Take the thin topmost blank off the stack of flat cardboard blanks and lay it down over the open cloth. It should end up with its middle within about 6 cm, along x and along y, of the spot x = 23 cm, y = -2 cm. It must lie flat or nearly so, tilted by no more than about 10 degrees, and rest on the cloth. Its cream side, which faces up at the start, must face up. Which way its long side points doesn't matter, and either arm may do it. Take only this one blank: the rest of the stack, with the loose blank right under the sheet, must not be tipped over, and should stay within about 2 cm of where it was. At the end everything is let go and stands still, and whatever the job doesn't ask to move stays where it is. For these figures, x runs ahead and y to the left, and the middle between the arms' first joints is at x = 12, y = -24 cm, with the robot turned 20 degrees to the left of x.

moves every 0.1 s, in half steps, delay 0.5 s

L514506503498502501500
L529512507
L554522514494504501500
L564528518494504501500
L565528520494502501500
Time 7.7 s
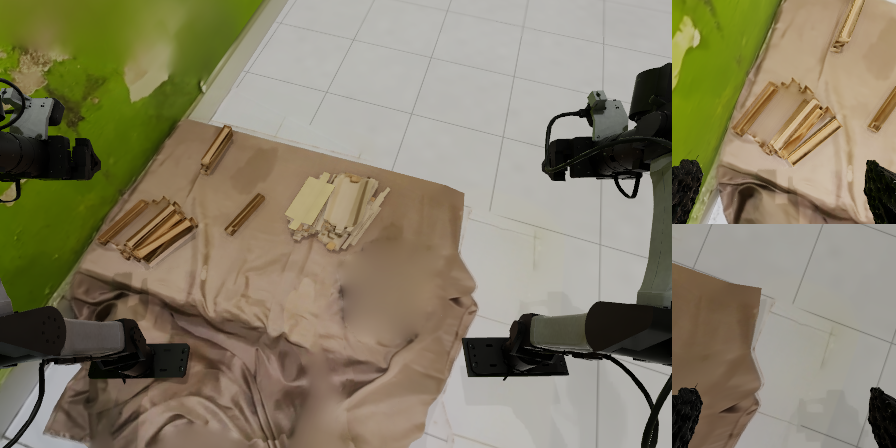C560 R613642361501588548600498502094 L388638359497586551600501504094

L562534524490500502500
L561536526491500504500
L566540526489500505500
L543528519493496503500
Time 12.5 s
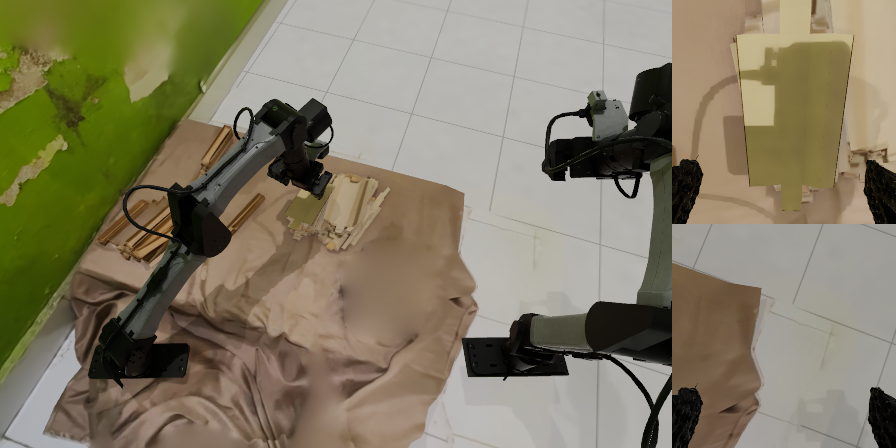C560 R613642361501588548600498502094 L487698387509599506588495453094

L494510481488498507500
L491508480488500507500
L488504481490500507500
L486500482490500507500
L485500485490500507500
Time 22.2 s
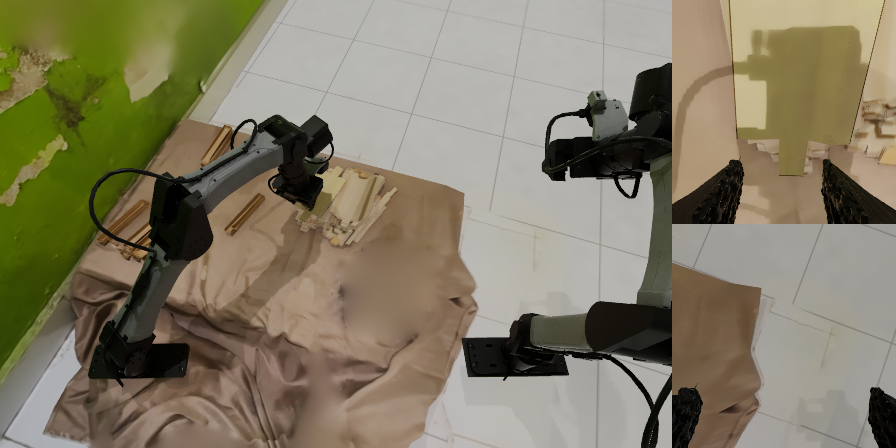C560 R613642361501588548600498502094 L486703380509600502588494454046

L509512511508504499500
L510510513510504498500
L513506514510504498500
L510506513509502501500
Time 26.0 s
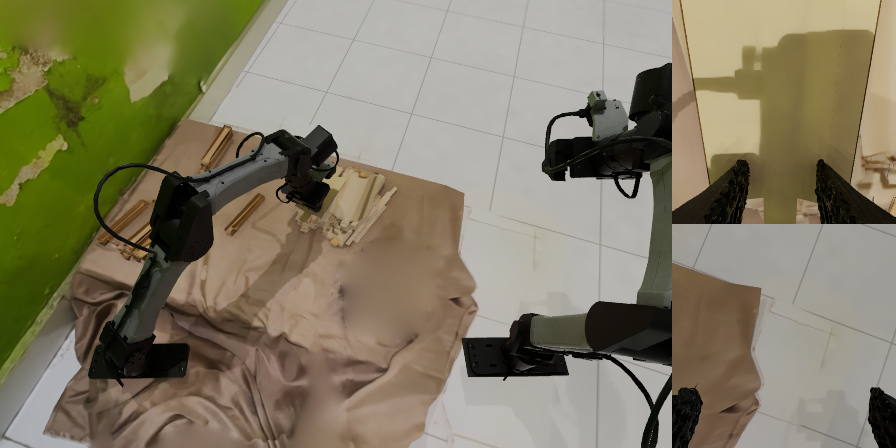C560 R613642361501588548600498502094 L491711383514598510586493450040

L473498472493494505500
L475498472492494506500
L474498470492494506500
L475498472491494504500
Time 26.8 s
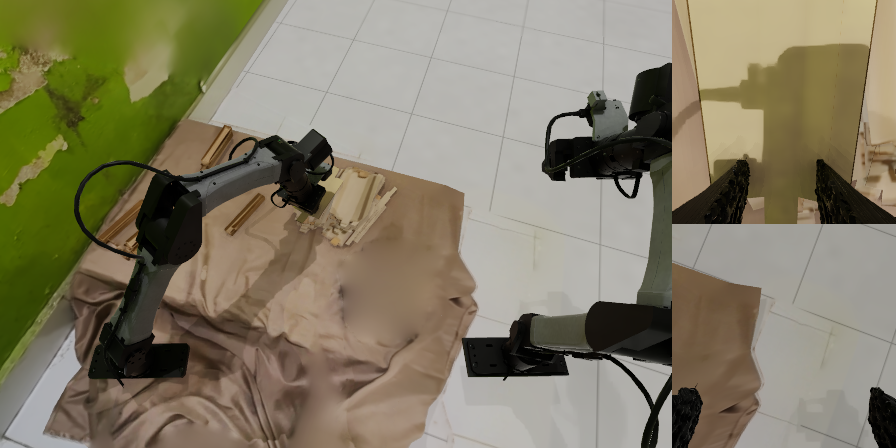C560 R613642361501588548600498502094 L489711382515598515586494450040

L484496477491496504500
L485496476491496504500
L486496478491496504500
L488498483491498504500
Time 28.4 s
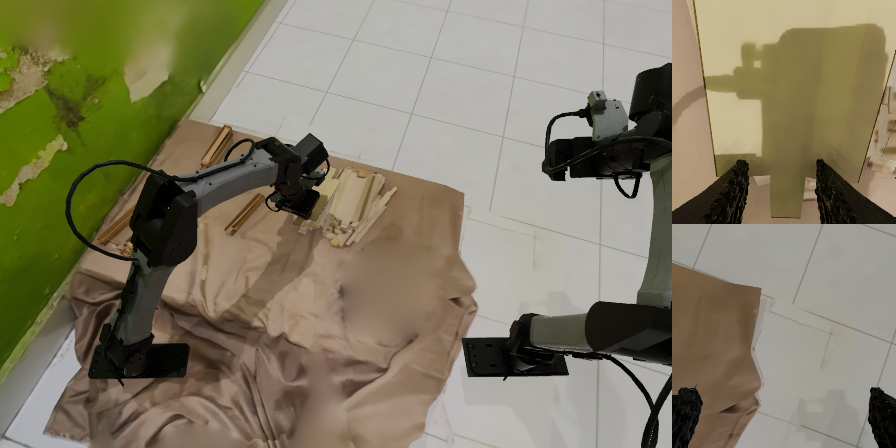C560 R613642361501588548600498502094 L484712378510599510588496454040

L504468505502502495540
L508456508505502496540
L513452514505504496535
L515456520504504498514
L510472519502504499508
L506498515499506503500
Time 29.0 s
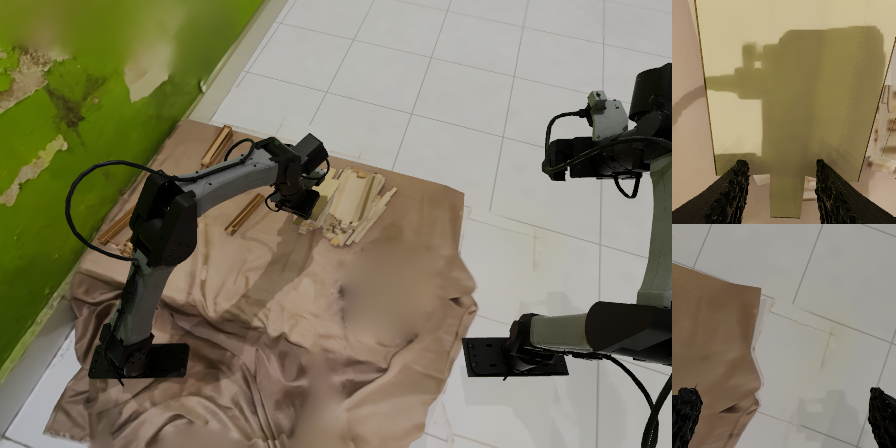C560 R613642361501588548600498502094 L484711378510599510588495453049

L499528507492506508500
L499542507491506510500
L499542509493506509500
L497538508494504507500
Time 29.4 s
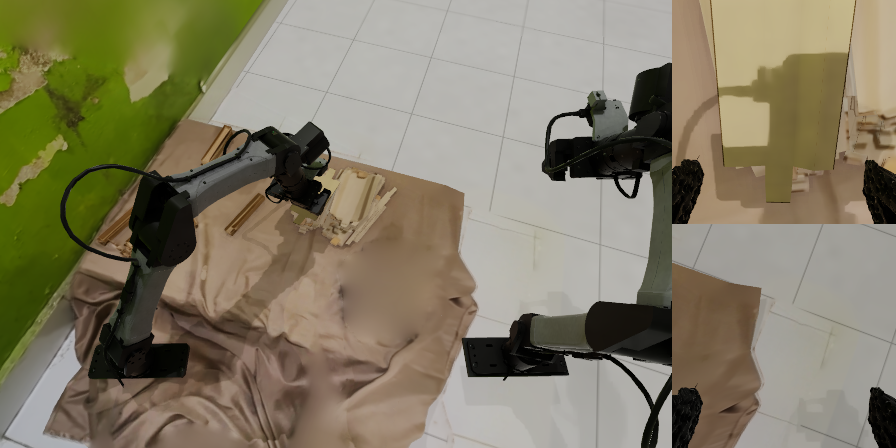C560 R613642361501588548600498502094 L487702380514598513588493453093

L497532508496504506500
L497530508496502506500
L497532508496502506500
L496534506496502506500
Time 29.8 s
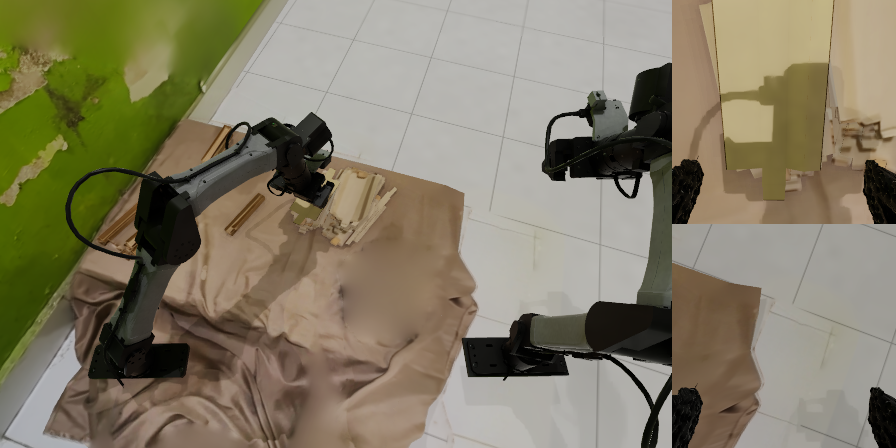C560 R613642361501588548600498502094 L489700382515598513587493451093

L493534505496502506500
L493534505496502506500
L493530505
L496518506
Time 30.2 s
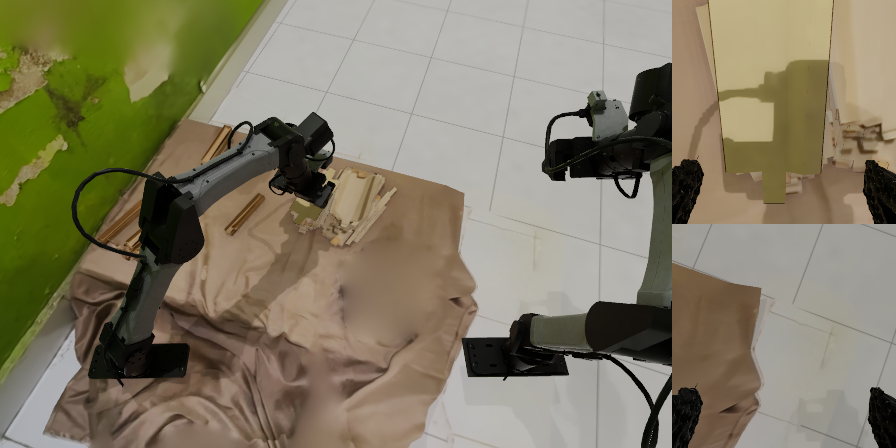C560 R613642361501588548600498502094 L489700382515598513587494451093

L498504505
L500496504
L500494504
L501496502
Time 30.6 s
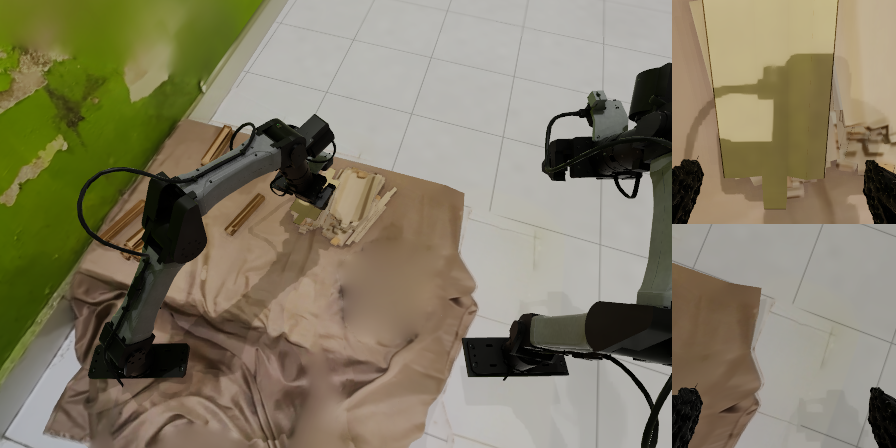C560 R613642361501588548600498502094 L489703382513598511587494450093

L501496502
hold
hold
hold
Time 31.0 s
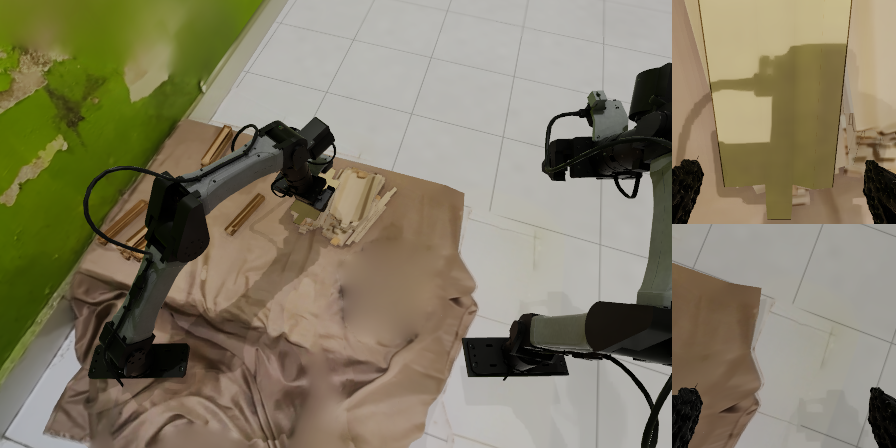C560 R613642361501588548600498502094 L489705383512599510586495450093

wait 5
L501504502501498497500
L499512503500496496500
L497520503
L495522504
L500510504
L502510504
L503512501
L500510500
L500510500
L500512500
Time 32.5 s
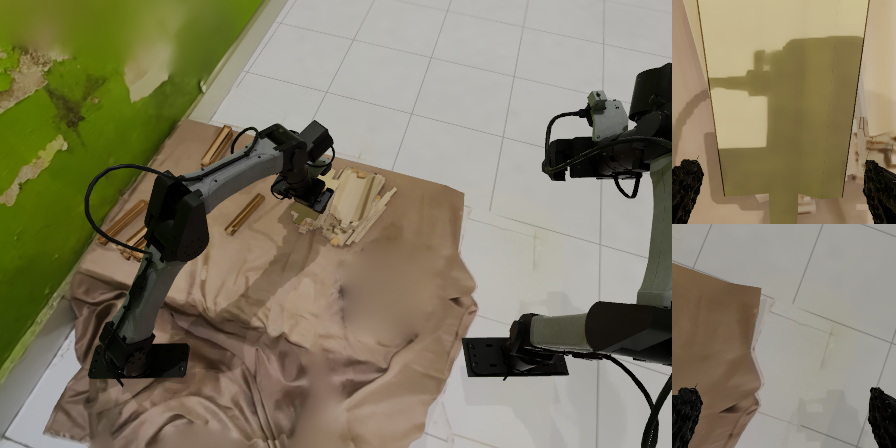C560 R613642361501588548600498502094 L488708383512599510587495451093

L500510500
L501510502
L500506500
L500506500
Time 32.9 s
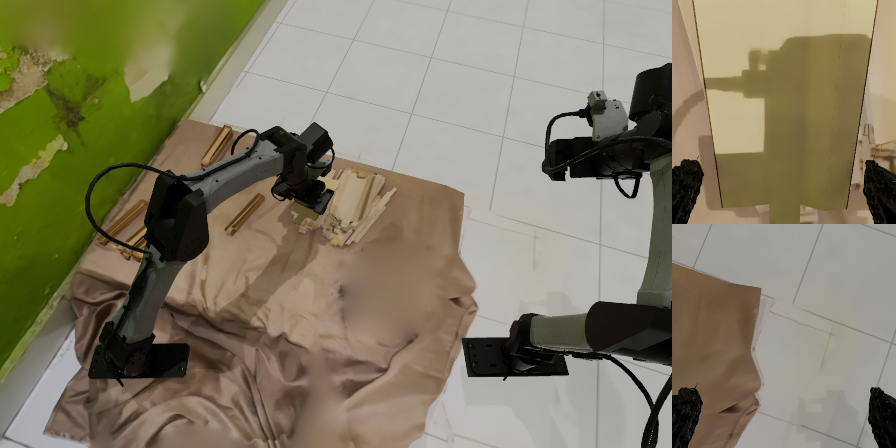C560 R613642361501588548600498502094 L488710383512599510587495451093

L497506499
L497504499
L497504499
L497504499
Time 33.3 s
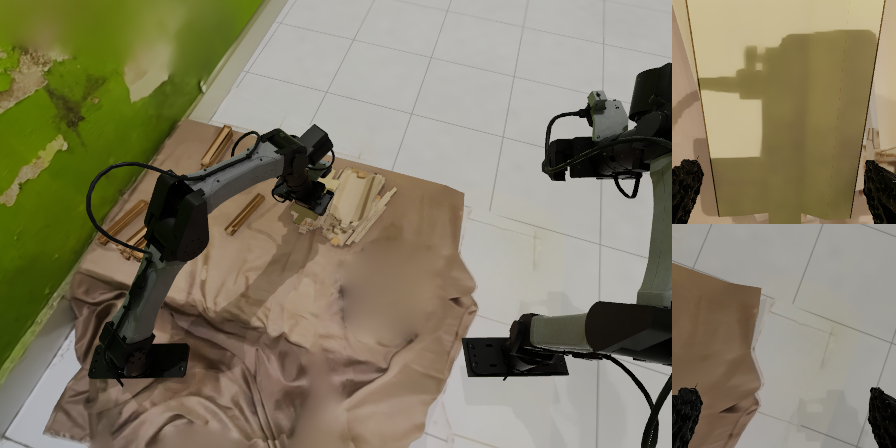C560 R613642361501588548600498502094 L488711384512599511587495451093

hold
L502496499
L502494499
L504492498
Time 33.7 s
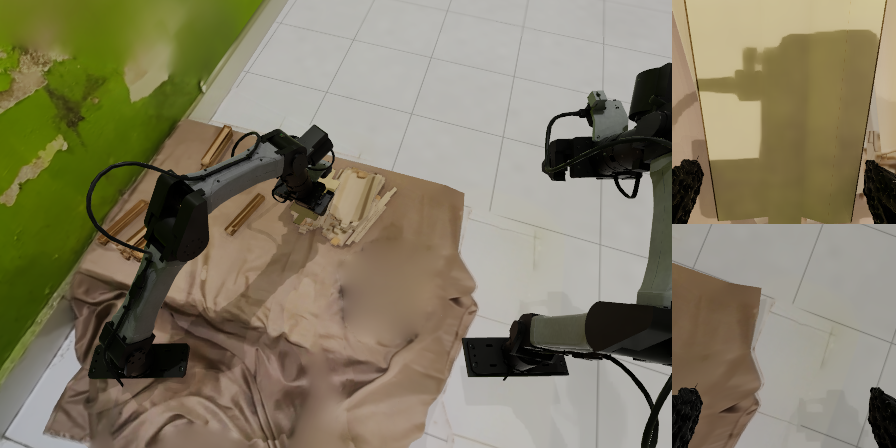C560 R613642361501588548600498502094 L488712384512599511587495451093

L502490499
L503488501
L502488499
L502488499
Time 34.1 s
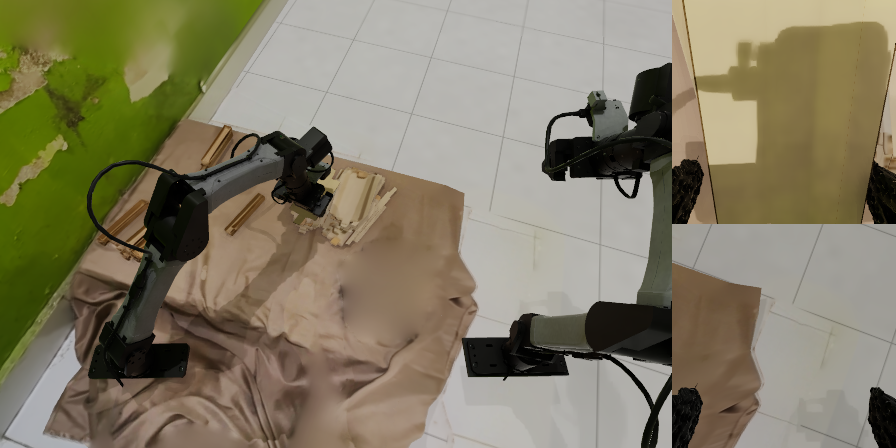C560 R613642361501588548600498502094 L488713384512599510587495451093

L500490500
L500494500
L500498500
hold
hold
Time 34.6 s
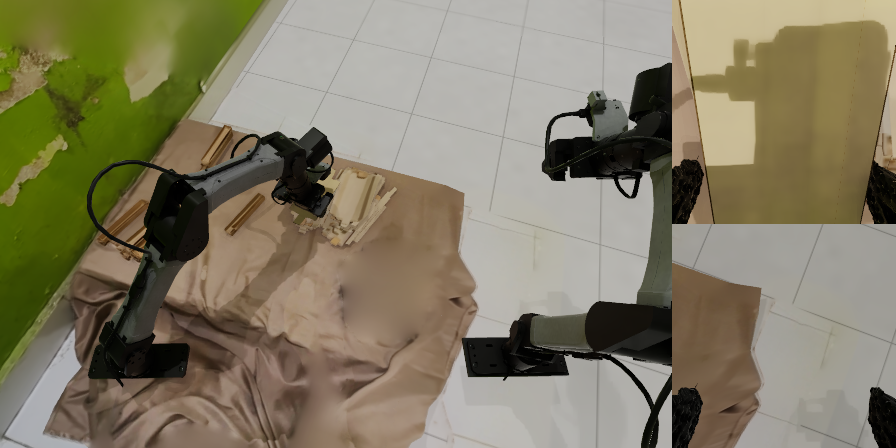C560 R613642361501588548600498502094 L488713383513599510587494451093

hold
hold
hold
hold
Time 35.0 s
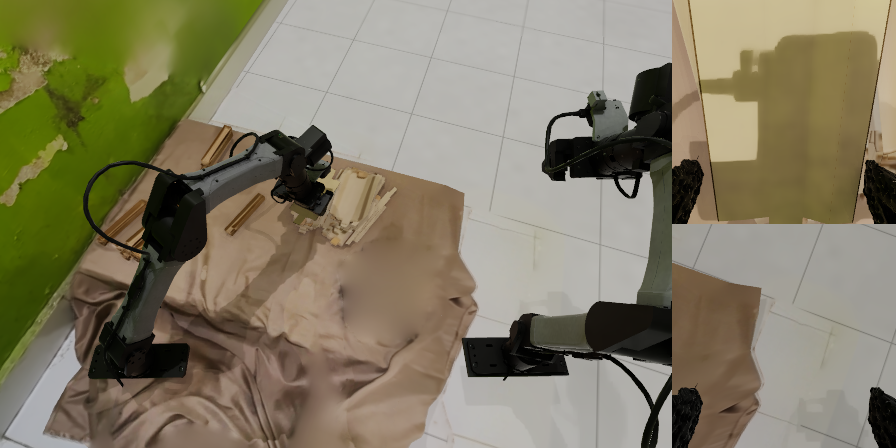C560 R613642361501588548600498502094 L488711384513598511587494451093

L500502500500500500495
L500502500500500500495
L500502500500500500494
L499502498500500500494
L500502500500500500494
L499502498500500500494
L499504498500500500494
L499502498500500500494
L500502500500500500494
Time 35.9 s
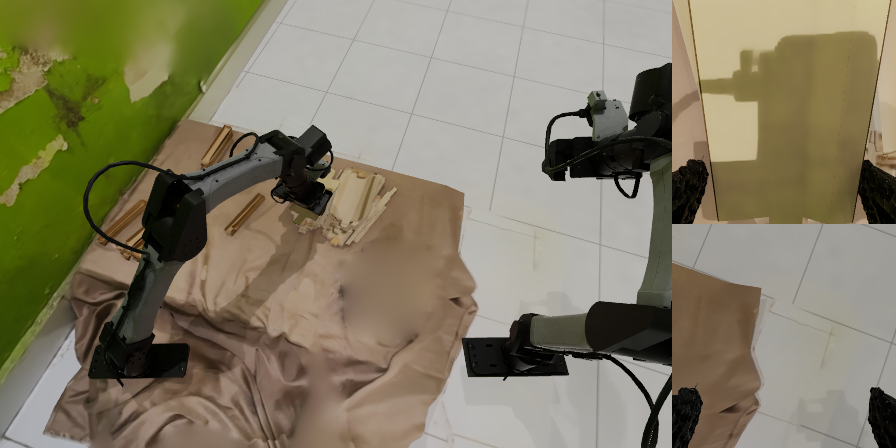C560 R613642361501588548600498502094 L488711384513598511587494451086

L503500501500500500494
L503500501500500500495
L503500501500500500495
L503492501500500500507
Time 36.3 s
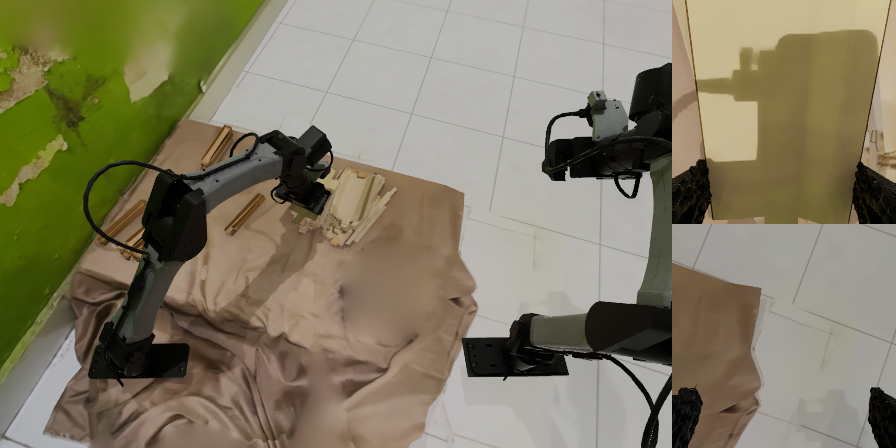C560 R613642361501588548600498502094 L488712383513599511587494451078

L501484502
L500470500
L502456499
L498446494
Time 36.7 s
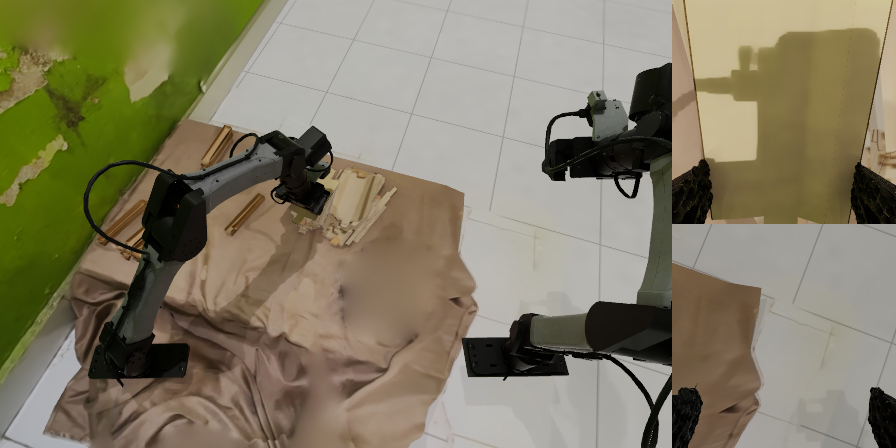C560 R613642361501588548600498502094 L488712383513599511587494451076

L493442490
L491446484
L491450484
L495458487
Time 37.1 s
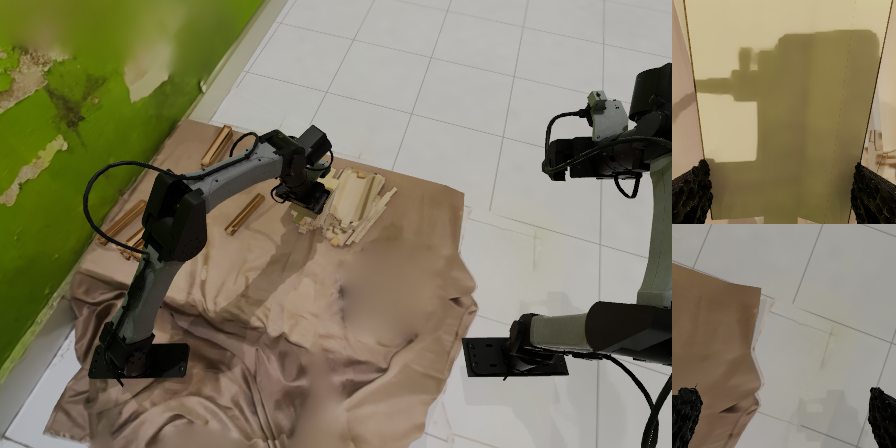C560 R613642361501588548600498502094 L488710384514598511587494451076

L498470490
L499478492
L499482494
L499482494
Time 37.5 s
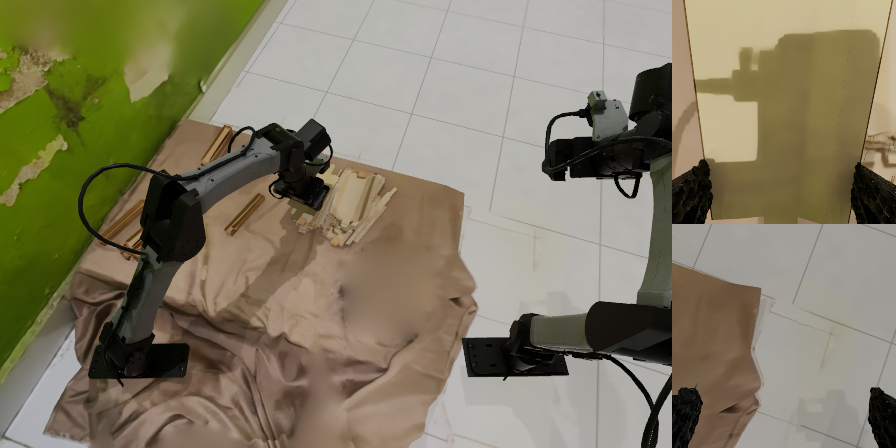C560 R613642361501588548600498502094 L487705383513599511587494452076

L501482493
L502482495
L502484499
L503488501
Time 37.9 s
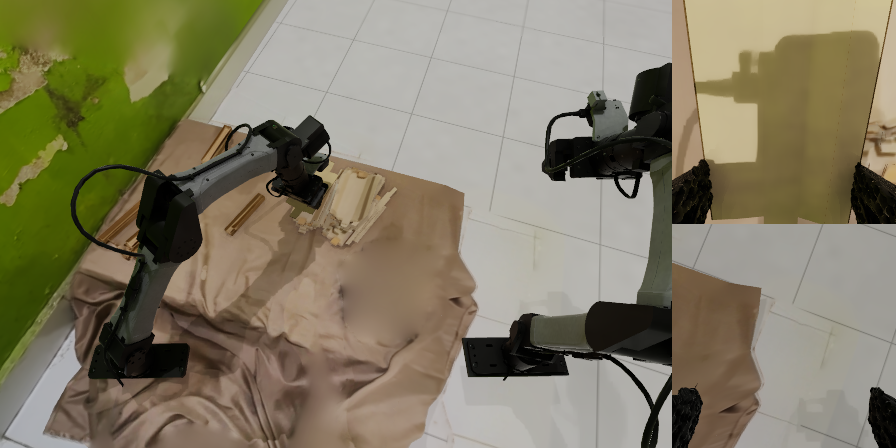C560 R613642361501588548600498502094 L487703383513598511587494452076

L503494501
hold
L500504500
L500504500
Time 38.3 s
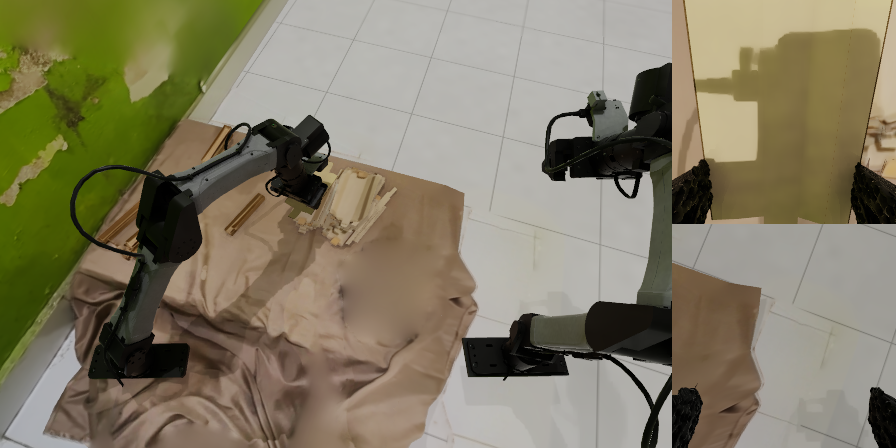C560 R613642361501588548600498502094 L486702382513599511587494452076

hold
hold
hold
hold
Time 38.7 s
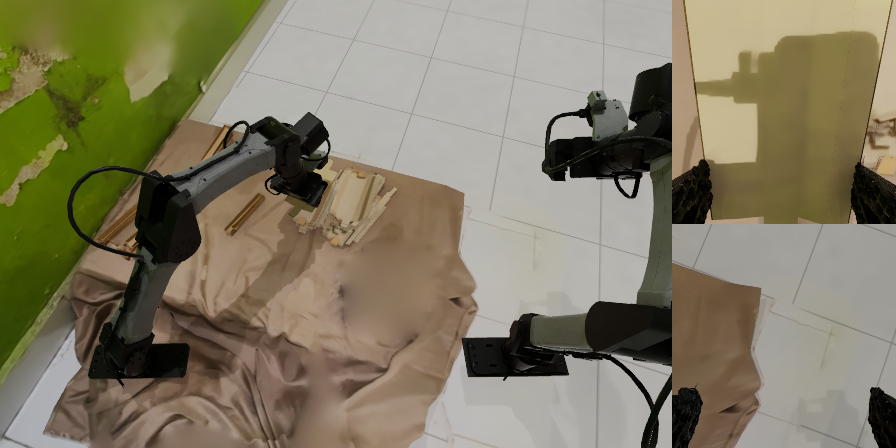C560 R613642361501588548600498502094 L487701382514598511587494452076

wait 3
L494500492
L488498481500502500500
L471490458501506502500
L462482440503510501500
L474480455504510500500
L479480455506516499500
L475492452507518501500
L463504438504520505500
L459500435504522505500
L463496438508524503500
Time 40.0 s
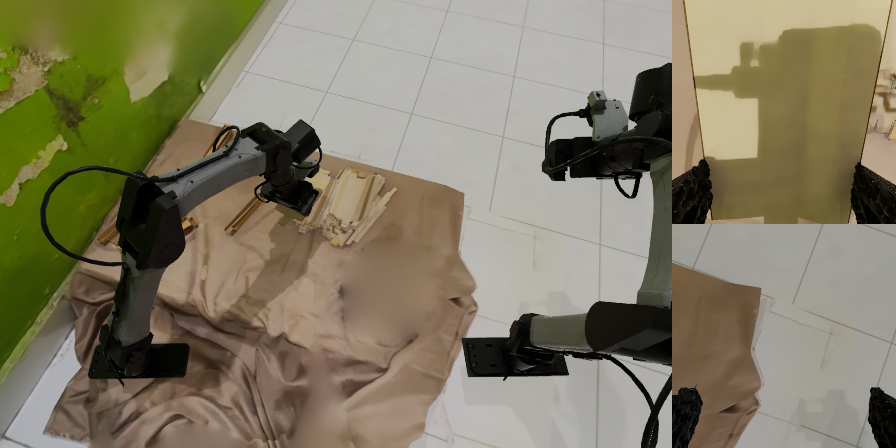C560 R613642361501588548600498502094 L480699374511599508587494452076

L462500442508524503500
L459508439507524506500
L459514439507524506500
L457518440506524508500
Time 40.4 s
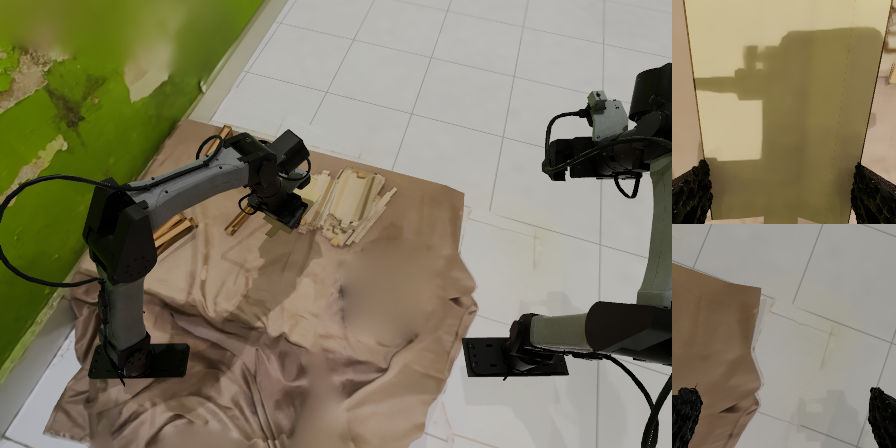C560 R613642361501588548600498502094 L475697364511599508584495446076

L458524442508522508500
L456530443508522508500
L455536445508520508500
L457546451508518508500
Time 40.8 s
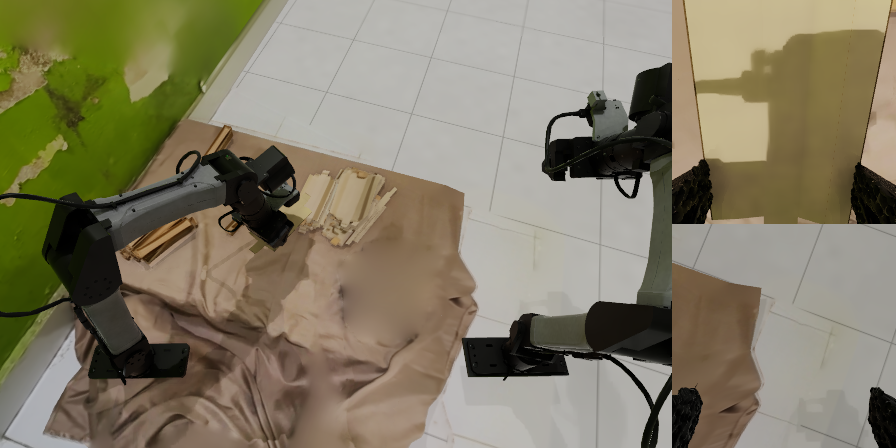C560 R613642361501588548600498502094 L468695353511599507579496439076

L462554457509516507500
L469554468509512505500
L478554479509508505500
L485552491510506502500
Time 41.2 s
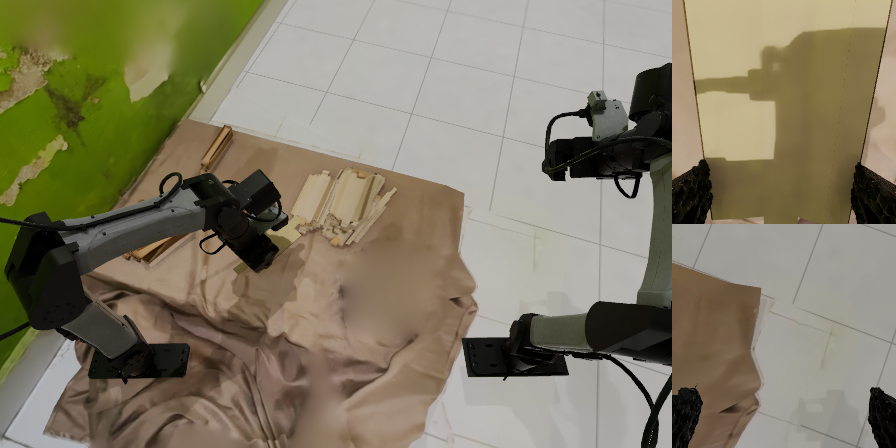C560 R613642361501588548600498502094 L461697341510599506573497431076

L490550496510504502500
L491540499508504503500
L496534506508502503500
L497532508507502501500
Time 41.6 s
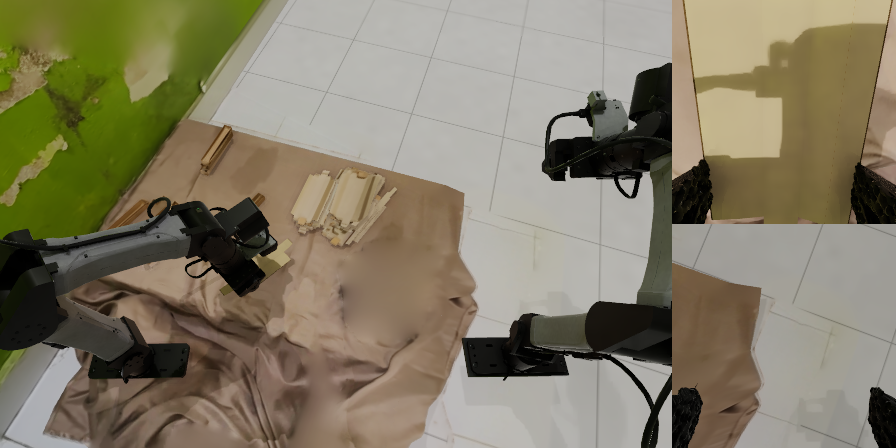C560 R613642361501588548600498502094 L454704332508600505569498427076

L493534505508502503500
L490536502507502506500
L491534504505502507500
L492534506505502507500
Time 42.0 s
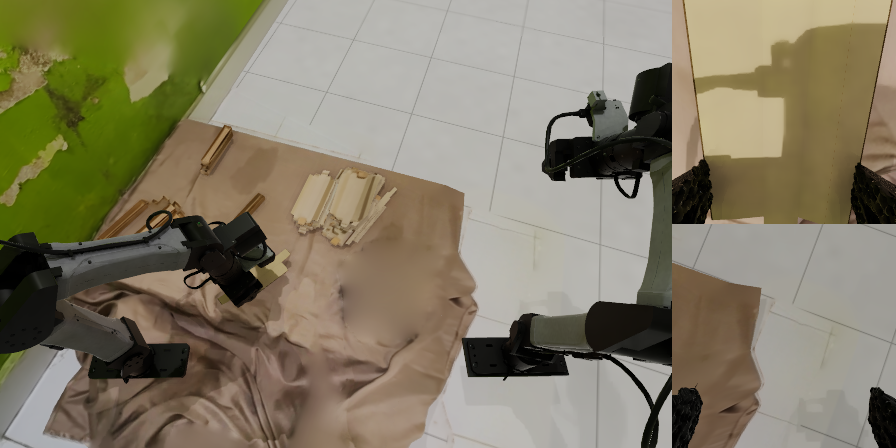C560 R613642361501588548600498502094 L453709329509599506567498426076

L491538504505500507500
L488536503503500507500
L486532502501500508500
L488528503502500510500
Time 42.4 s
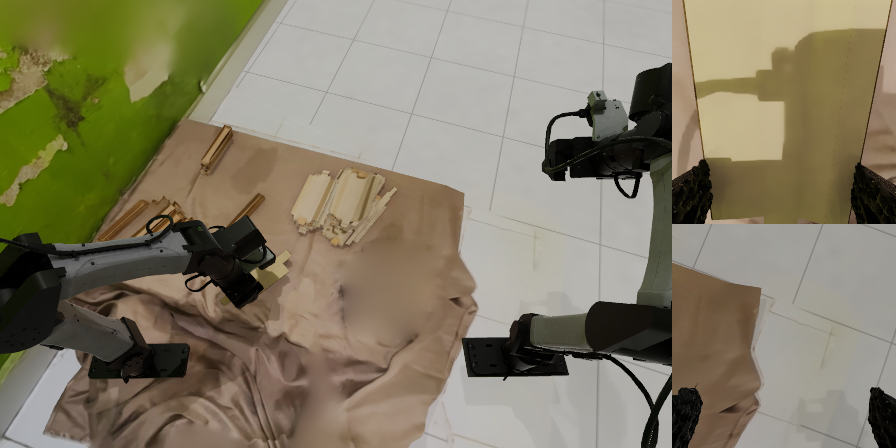C560 R613642361501588548600498502094 L453712329510599507567498426076

L487528501502500510500
L486528502502500510500
L486528502502500510500
L487524499499500509500
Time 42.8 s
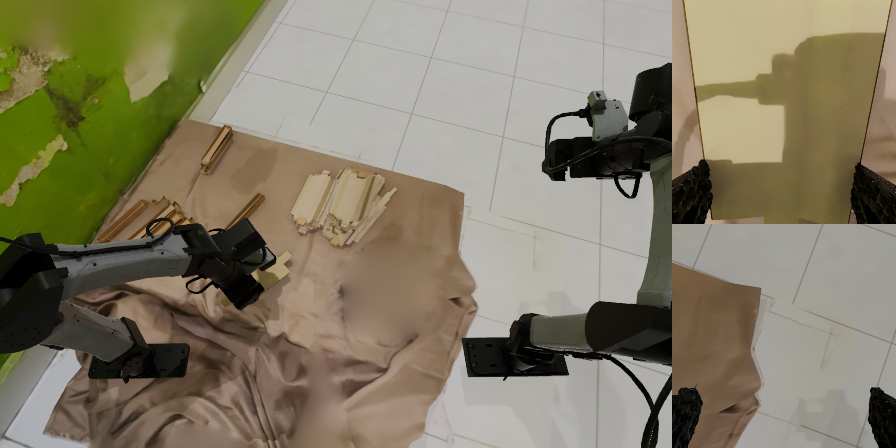C560 R613642361501588548600498502094 L454713329512599508567498426076

L492512501
L496504502
hold
hold
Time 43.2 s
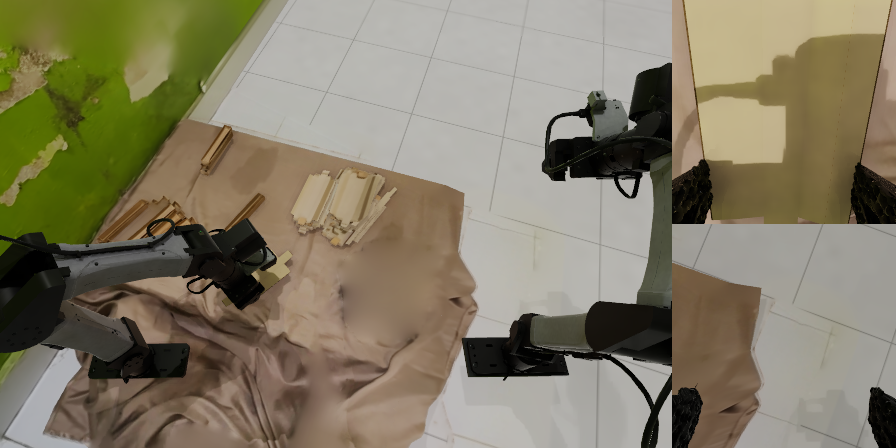C560 R613642361501588548600498502094 L453714330511599509567499426076

hold
hold
L499500498500502500518
L499500498500502500518
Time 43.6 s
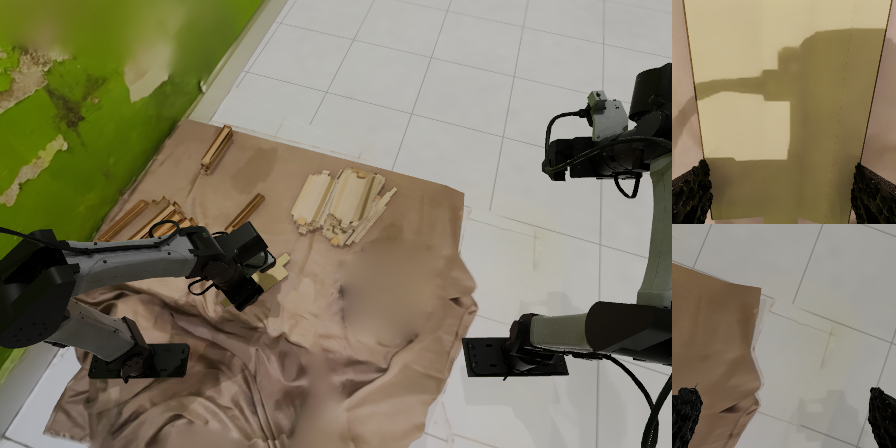C560 R613642361501588548600498502094 L452717330508599509567501426076

L500500500500502500511
hold
hold
hold
L502484499
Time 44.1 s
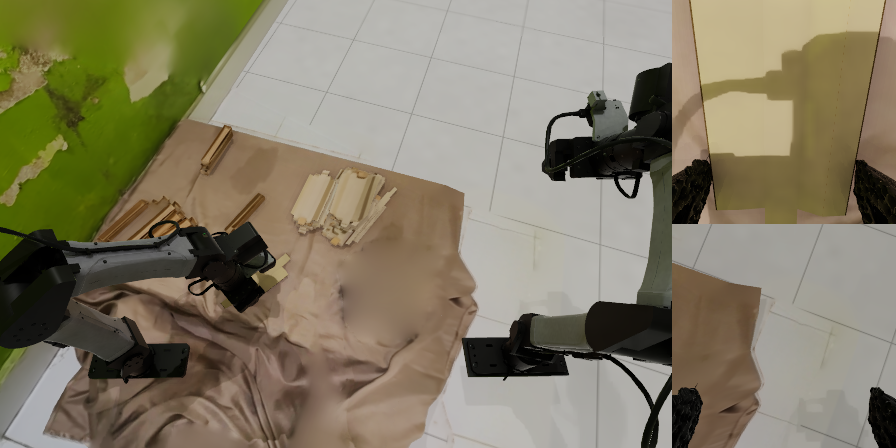C560 R613642361501588548600498502094 L452717330508599509567501426088

L503470501
L503430501
L503390501
L500370500
L487374490
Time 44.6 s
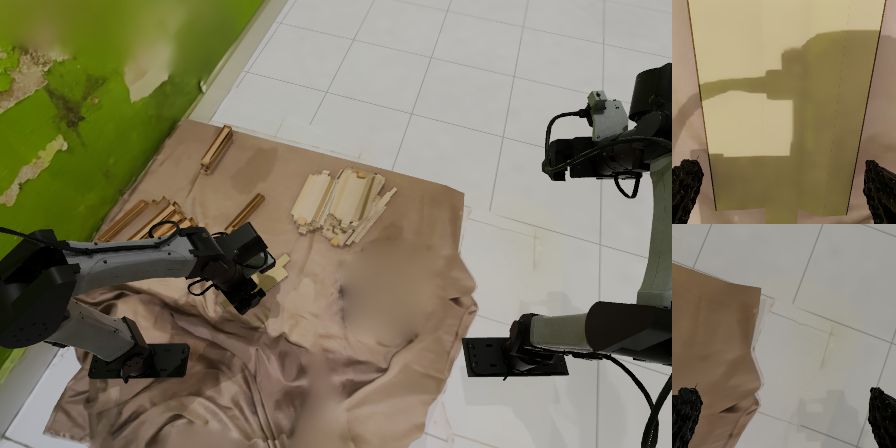C560 R613642361501588548600498502094 L452717330508599509567501425093

L477420482496500506500
L476458480492500508500
L481480482494500507500
L488484488
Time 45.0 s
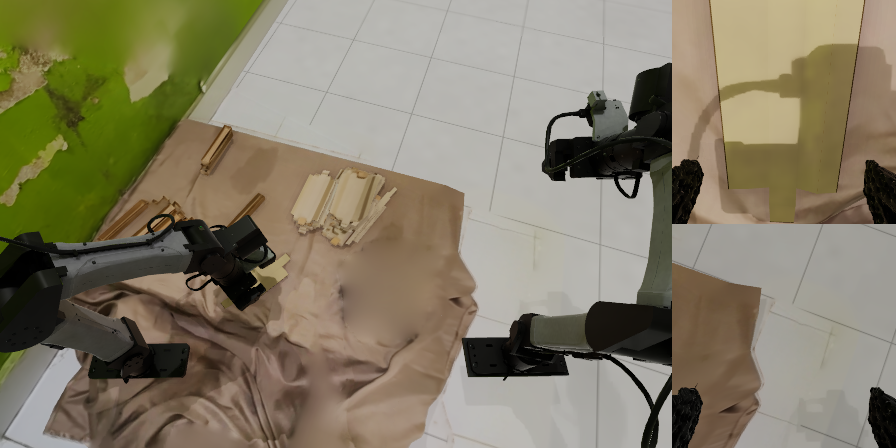C560 R613642361501588548600498502094 L454705331510599511567501425093

L495482493
L498482496
L501482497
L504484500
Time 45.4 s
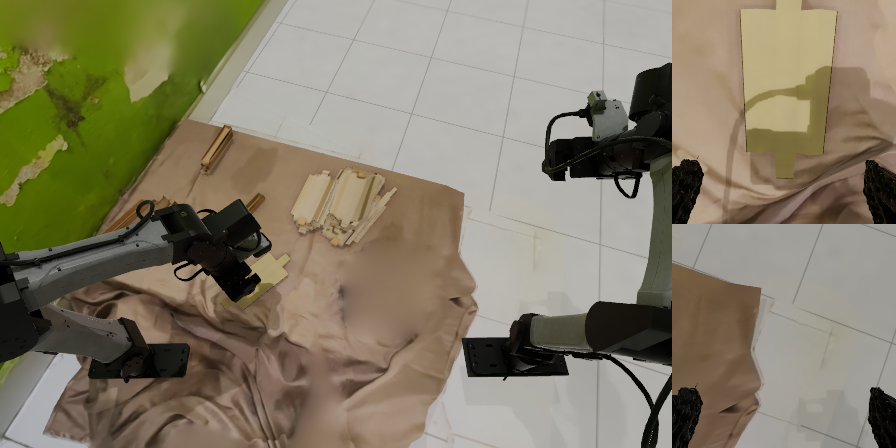C560 R613642361501588548600498502094 L452698330509599510567502425093

L503490501
hold
hold
hold
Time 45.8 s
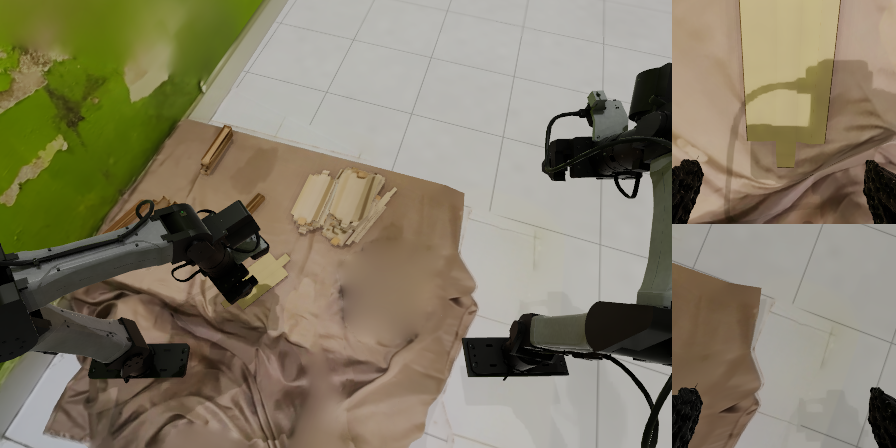C560 R613642361501588548600498502094 L451697329507599509566502425093

R489504509500496500460
R479508518500494500460
R458518533501488502460
R443526550503482503460
